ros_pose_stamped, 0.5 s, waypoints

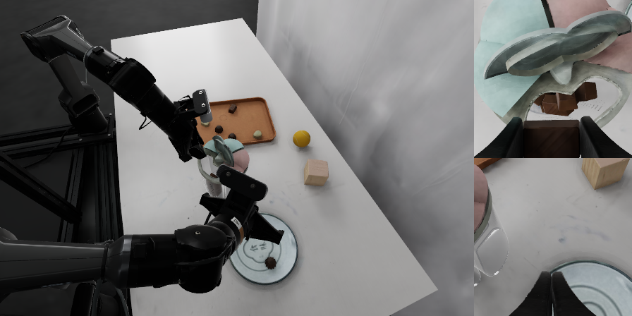R 379 -232 197, 52 48 -70, 68 -73 0, 0. L 312 -47 192, 41 -13 -90, -10 -99 10, 34. Camera 282 -425 681, 18 54 -82, 95 -32 0
right_pose: {position: {x: 0.3794, y: -0.2325, z: 0.1974}, orientation: {x: -0.858, y: -0.339, z: -0.359, w: 0.139}}
right_gripper: {position: 0.0000}
left_pose: {position: {x: 0.3120, y: -0.0466, z: 0.1920}, orientation: {x: 0.975, y: -0.038, z: 0.213, w: 0.059}}
left_gripper: {position: 0.0340}

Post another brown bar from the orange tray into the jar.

right_pose: {position: {x: 0.3877, y: -0.2398, z: 0.2005}, orientation: {x: -0.847, y: -0.344, z: -0.372, w: 0.159}}
right_gripper: {position: 0.0004}
left_pose: {position: {x: 0.3182, y: -0.0623, z: 0.1897}, orientation: {x: 0.974, y: -0.030, z: 0.217, w: 0.057}}
left_gripper: {position: 0.0235}
